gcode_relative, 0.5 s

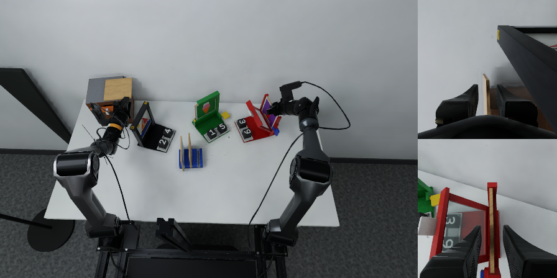R 509 -324 176, 59 22 -78, 36 -93 0, 27. L 497 308 191, 99 -11 -8, -8 1 -100, 24. Camera -98 -50 1001, 47 1 -88, 3 -100 1

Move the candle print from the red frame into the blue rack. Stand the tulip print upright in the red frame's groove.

T1 G91 G1 X17.5 Y6.3 Z-22.2 A0.0 B0.1 C0.0 S27.8
T2 G91 G1 X28.3 Y-2.0 Z0.3 A-0.6 B-3.6 C-0.1 S23.6
